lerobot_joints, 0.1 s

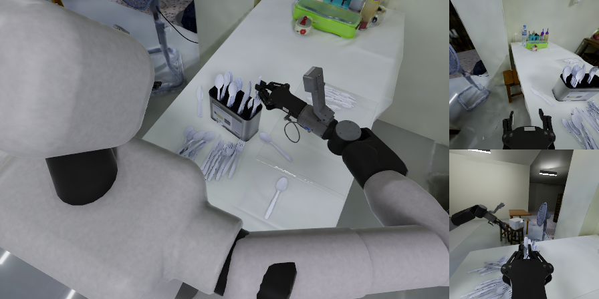R joints 68 58 -97 -85 79 -26 42, 480 -67 265, 29 96 -1, 96 -29 0, 10. L joints 8 18 -19 -116 2 53 -43, 465 314 146, 77 -24 -59, -28 -96 3, 70. Camera -64 -215 839, 47 22 -85, 43 -90 0
{"right_j1.pos": 68.3, "right_j2.pos": 58.0, "right_j3.pos": -96.8, "right_j4.pos": -85.3, "right_j5.pos": 79.2, "right_j6.pos": -26.4, "right_j7.pos": 41.6, "right_grip.pos": 15, "left_j1.pos": 8.0, "left_j2.pos": 18.2, "left_j3.pos": -19.5, "left_j4.pos": -115.6, "left_j5.pos": 2.1, "left_j6.pos": 53.0, "left_j7.pos": -42.6, "left_grip.pos": 100}

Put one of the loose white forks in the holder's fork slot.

{"right_j1.pos": 64.3, "right_j2.pos": 55.0, "right_j3.pos": -95.8, "right_j4.pos": -81.7, "right_j5.pos": 77.7, "right_j6.pos": -28.7, "right_j7.pos": 41.6, "right_grip.pos": 0, "left_j1.pos": 8.0, "left_j2.pos": 18.2, "left_j3.pos": -19.5, "left_j4.pos": -115.6, "left_j5.pos": 2.1, "left_j6.pos": 53.0, "left_j7.pos": -42.6, "left_grip.pos": 100}
